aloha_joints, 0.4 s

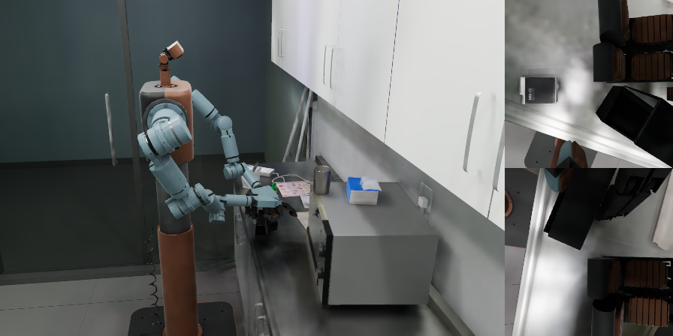R joints 116 -108 -6 28 -64 -63 -62, 413 -47 80, -6 -8 -99, -96 27 4, 145, tips -77 -41 124, -124 -202 93, -100 -216 87, -14 -82 61, 5 -92 53. L joints -134 -94 -113 -34 -96 -50 -5, 381 58 38, -22 21 -95, 68 -67 -31, 126, tips -79 55 119, -111 198 98, -83 205 98, -12 82 61, 8 92 53. Camera 79 -1831 992, 13 93 -34, 99 -14 0
[-2.339, -1.640, -1.965, -0.600, -1.670, -0.880, -0.088, 0.85, -0.079, 0.055, 0.119, -0.111, 0.198, 0.098, -0.083, 0.205, 0.098, -0.012, 0.082, 0.061, 0.008, 0.092, 0.053, 2.026, -1.891, -0.105, 0.489, -1.111, -1.102, -1.085, 1.00, -0.077, -0.041, 0.124, -0.124, -0.202, 0.093, -0.100, -0.216, 0.087, -0.014, -0.082, 0.061, 0.005, -0.092, 0.053]

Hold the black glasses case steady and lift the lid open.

[-2.336, -1.640, -1.966, -0.592, -1.668, -0.882, -0.093, 0.86, -0.079, 0.055, 0.118, -0.111, 0.198, 0.098, -0.083, 0.205, 0.098, -0.012, 0.082, 0.061, 0.008, 0.092, 0.053, 2.037, -1.907, -0.090, 0.483, -1.091, -1.103, -1.106, 1.00, -0.076, -0.040, 0.124, -0.124, -0.202, 0.094, -0.100, -0.216, 0.088, -0.014, -0.082, 0.062, 0.005, -0.092, 0.053]
